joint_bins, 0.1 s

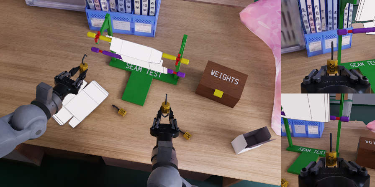R joints -52 66 -30 124 48 -32 69, 472 -10 145, 91 12 -40, 14 -99 3, 27. L joints -2 -3 71 -116 -82 -2 -20, 554 309 151, 88 -22 -43, -25 -97 -2, 27. Camera 92 -6 1163, 38 8 -92, 21 -98 0

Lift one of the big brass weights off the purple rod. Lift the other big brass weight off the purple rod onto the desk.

128 127 131 131 139 121 131 0 125 129 126 131 125 140 134 0
